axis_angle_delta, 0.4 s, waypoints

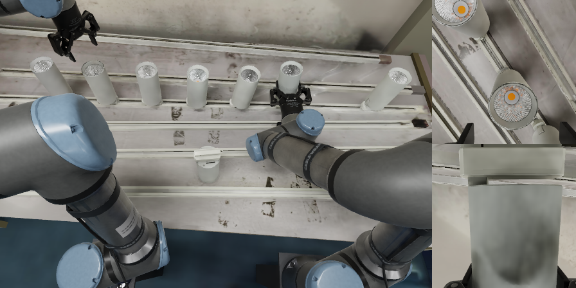R 663 -246 137, 100 5 -6, -5 99 -10, 76. L 615 443 277, -3 6 -100, 86 -50 -6, 88. Camera 35 -9 892, 42 2 -91, 7 -100 2

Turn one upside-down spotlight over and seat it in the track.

right position: -0.9 -0.4 -0.2; rotation: 0.47 -0.88 0.05 3.6; gripper: 3.6
